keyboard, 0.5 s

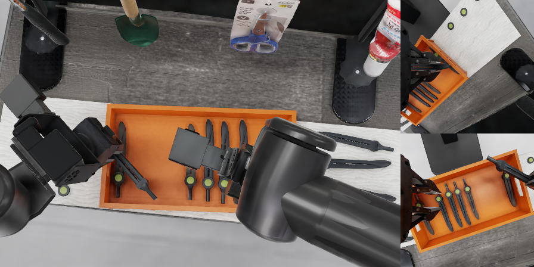R 68 879 115, -8 99 12, 36 -8 93, 30. L -147 855 153, 19 97 18, 71 -26 65, 13. Camera 950, 0 98 21, 100 0 0

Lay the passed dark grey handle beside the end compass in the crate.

R> a13 r29 s13 i14 e9 j12 L> d67 r1 x13
